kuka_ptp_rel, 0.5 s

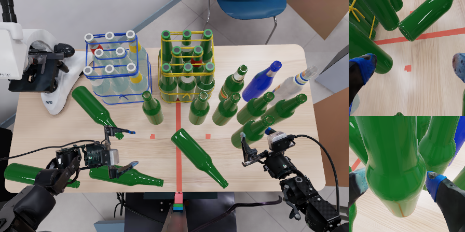R joints -32 68 -14 99 57 3 15, 274 -233 182, 83 35 -44, 35 -93 -7, 66. L joints -20 -60 58 72 7 -30 -50, 236 141 143, 20 -88 -43, -95 -7 -31, 91. Camera 155 -4 873, 25 2 -97, -1 -100 -2

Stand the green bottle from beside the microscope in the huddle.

R: PTP_REL {A1 6.34, A2 -12.05, A3 -3.60, A4 -13.04, A5 -9.31, A6 0.90, A7 4.30}
R: GRIP(24.5)
L: PTP_REL {A1 -9.74, A2 -1.82, A3 6.44, A4 -2.58, A5 8.14, A6 0.38, A7 -0.77}
L: GRIP(92.8)
